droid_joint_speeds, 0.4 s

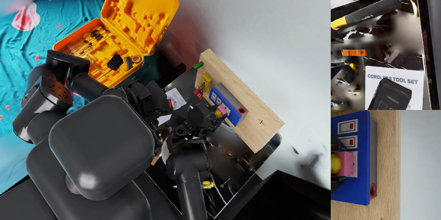R joints -14 -14 54 -112 -37 23 -70, 483 3 165, 96 -9 -26, -10 -100 0, 35. L joints -27 55 -66 -144 144 -72 85, 275 159 79, -2 -17 -99, 99 -12 0, 28. Camera 33 -205 1086, 30 34 -89, 75 -66 0

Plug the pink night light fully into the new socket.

[-0.07, -0.01, 0.02, 0.06, -0.05, -0.03, 0.00, 1.00, 0.00, 0.00, 0.00, 0.00, 0.00, 0.00, 0.00, 0.73]
